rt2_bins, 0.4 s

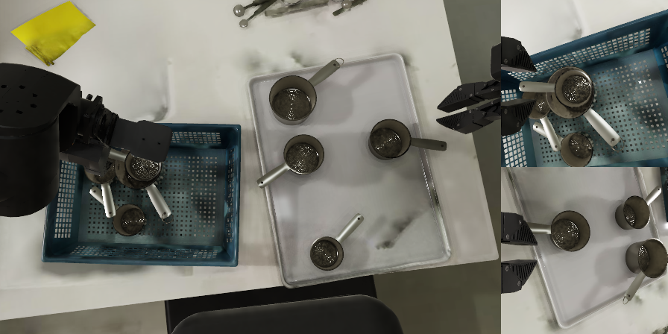R 366 -343 98, 8 44 -89, 96 -27 -4, 19. L 372 238 129, 15 16 -98, -92 38 -8, 35. Camera 163 -6 862, 20 1 -98, -12 -99 -4

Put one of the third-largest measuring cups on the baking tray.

0 128 128 128 128 128 128 208 130 135 123 131 128 123 170
